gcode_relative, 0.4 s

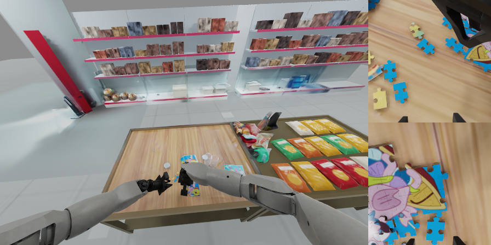R 497 61 47, -3 0 -100, 20 98 -1, 25. L 493 179 90, 32 -70 -64, -91 -42 1, 29. Base. Camera 154 60 926, 77 -1 -64, -4 -100 -4

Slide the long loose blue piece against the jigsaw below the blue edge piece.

T1 G91 G1 X17.6 Y-49.2 Z52.2 A1.2 B7.1 C-1.0 S44.6
T2 G91 G1 X0.0 Y0.0 Z0.0 A0.0 B0.0 C0.0 S29.9
